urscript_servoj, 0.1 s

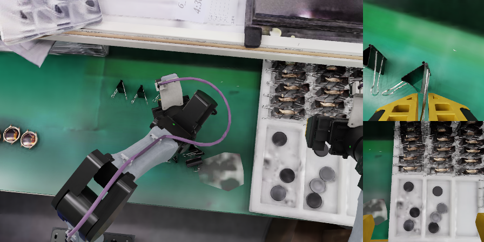R joints -13 77 99 -83 -6 -12, 277 -277 312, 51 -1 -86, 1 -100 2, 93. L joints -36 107 60 -14 -38 -47, 388 77 48, 66 28 -69, 38 -93 -2, 5. Camera 57 10 1046, 27 3 -96, 10 -100 0
servoj([-0.2316, 1.3370, 1.7275, -1.4420, -0.1071, -0.2132]) # right
rq_move(0) # right
servoj([-0.6224, 1.8675, 1.0435, -0.2527, -0.6633, -0.8254]) # left
rq_move(241) # left

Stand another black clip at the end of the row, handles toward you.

servoj([-0.6179, 1.8746, 1.0445, -0.1978, -0.6890, -0.8510]) # left
rq_move(255) # left
